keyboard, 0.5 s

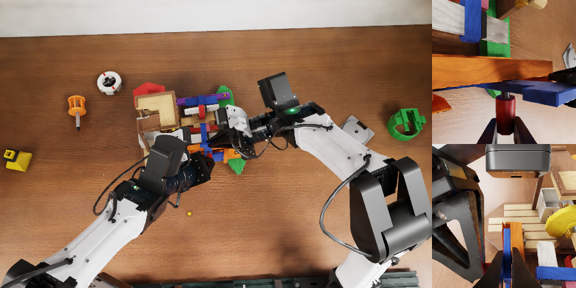R -3 754 306, -87 48 -13, -15 1 99, 6. L -14 791 270, 56 67 48, 73 -68 8, 12. Camera 914, 0 93 37, 100 0 0

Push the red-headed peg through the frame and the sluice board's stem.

R> x2 L> d2 f3 s4 k1 e1 z18
